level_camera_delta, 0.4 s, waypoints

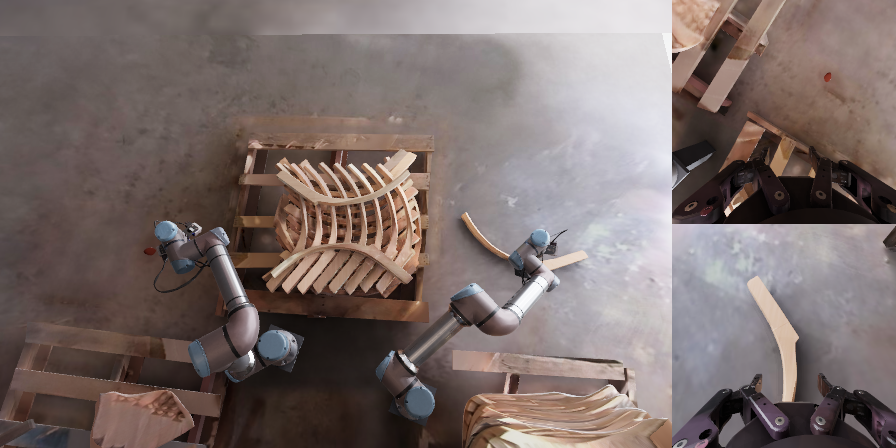R 901 2248 540, 25 97 -6, -24 0 -97, 87. L -656 1911 491, 0 100 -1, -41 1 91, 65. Camera 2353, -2 95 31, 100 3 0

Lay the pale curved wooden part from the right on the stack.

R494578496500502499501 L500500500500500500499
